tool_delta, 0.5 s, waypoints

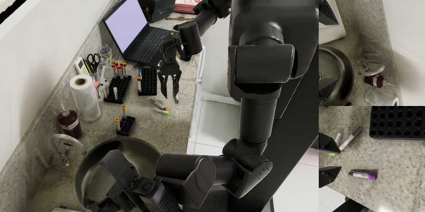R 48 866 854, 4 96 -29, 99 -1 13, 28. L -172 691 336, -69 58 44, 55 1 84, 103. Camera 932, 0 74 67, 100 0 0

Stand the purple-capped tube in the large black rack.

R533532473504513506501
